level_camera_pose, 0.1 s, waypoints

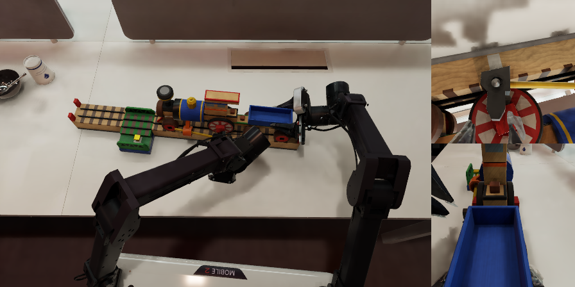R 174 743 446, -96 25 11, 12 0 99, 52. L 24 768 380, -11 75 65, -97 -24 10, 26. Camera 878, 0 90 44, 100 0 0
R544686361404525511512500599052 L506692345489575565403476510026

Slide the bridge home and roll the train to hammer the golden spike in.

R544686361404525511512500599010 L501689344488574566403476509026
